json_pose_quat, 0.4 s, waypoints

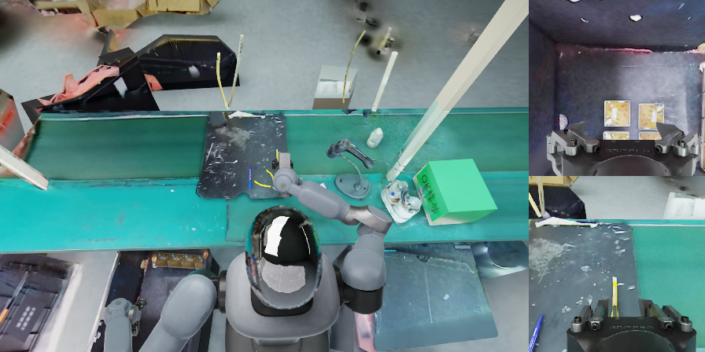R 618 -62 108, 75 -2 -67, -4 -100 -1, 40. L -8 594 -162, 1 10 -99, 99 -10 0, 97. Camera -97 29 1230, 49 -1 -87, -5 -100 -2
{"right": {"position": [0.618, -0.062, 0.108], "rotation": [0.004, 0.913, -0.017, 0.408], "gripper": 0.040}, "left": {"position": [-0.008, 0.594, -0.162], "rotation": [0.032, -0.741, -0.670, -0.038], "gripper": 0.097}}

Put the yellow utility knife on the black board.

{"done": true}
